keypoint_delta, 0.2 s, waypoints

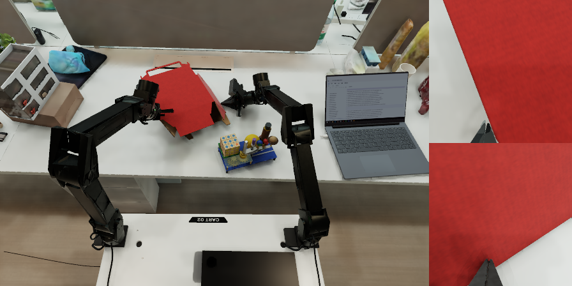R 54 852 731, -90 41 12, 12 -2 99, 0. L -221 768 606, -6 82 57, 100 2 6, 0. Camera 869, 1 85 53, 100 -2 0

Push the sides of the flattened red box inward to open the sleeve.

R481503492503505490502506491 L493496505514499499514500501
